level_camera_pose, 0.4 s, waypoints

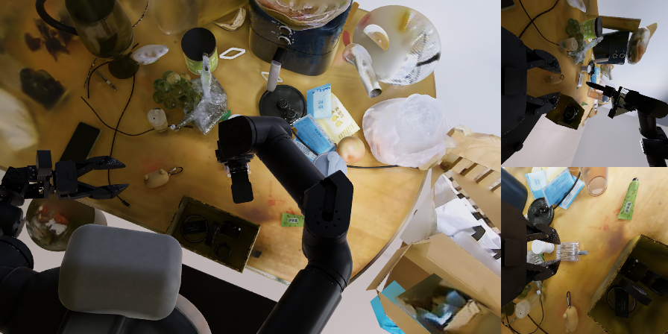R -41 1330 382, -3 98 18, -99 0 -17, 39. L -324 1283 315, 91 37 18, 24 -14 -96, 49. Camera 1410, 0 97 26, 100 0 0
R490832345497598518401500483039 L419821329591537518524486404049

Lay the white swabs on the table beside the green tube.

R490834345498598518401501484045 L419821329591537518524486404050
